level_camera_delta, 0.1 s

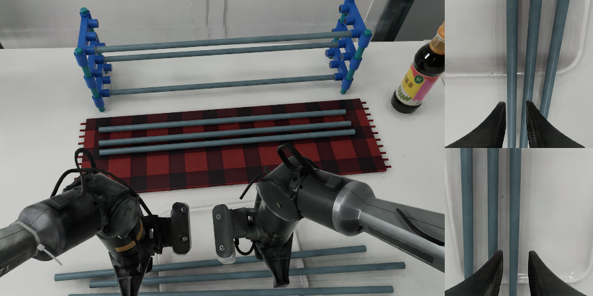R 77 638 213, -5 100 0, -11 0 99, 23. L -125 643 186, 4 100 -3, 10 -3 -99, 20. Camera 717, 1 84 54, 100 -1 0

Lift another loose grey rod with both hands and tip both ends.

R501506497498501499501 L502498504501500499499
